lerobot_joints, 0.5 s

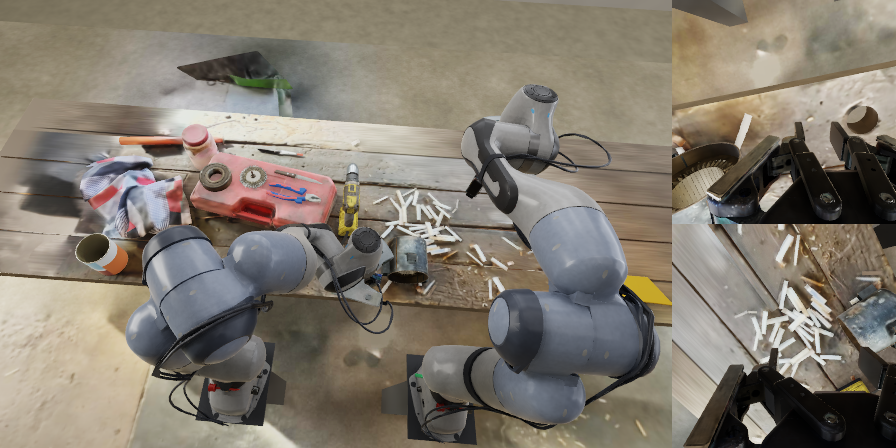R joints -1 -9 -3 -120 0 111 -61, 501 -347 338, -1 1 -100, -83 56 1, 78. L joints -5 -1 -46 -152 1 153 -42, 269 -35 99, 3 -1 -100, 19 98 -1, 32. Camera -96 30 1200, 46 2 -89, 8 -100 2
{"right_j1.pos": -1.5, "right_j2.pos": -9.4, "right_j3.pos": -3.3, "right_j4.pos": -120.2, "right_j5.pos": 0.1, "right_j6.pos": 110.9, "right_j7.pos": -60.7, "right_grip.pos": 89, "left_j1.pos": -5.5, "left_j2.pos": -1.0, "left_j3.pos": -46.3, "left_j4.pos": -151.5, "left_j5.pos": 1.1, "left_j6.pos": 153.3, "left_j7.pos": -42.0, "left_grip.pos": 37}

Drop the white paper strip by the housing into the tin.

{"right_j1.pos": -1.5, "right_j2.pos": -9.4, "right_j3.pos": -3.3, "right_j4.pos": -120.3, "right_j5.pos": 0.1, "right_j6.pos": 110.9, "right_j7.pos": -60.7, "right_grip.pos": 89, "left_j1.pos": -15.8, "left_j2.pos": 9.5, "left_j3.pos": -36.7, "left_j4.pos": -149.2, "left_j5.pos": 53.9, "left_j6.pos": 164.0, "left_j7.pos": -86.5, "left_grip.pos": 36}
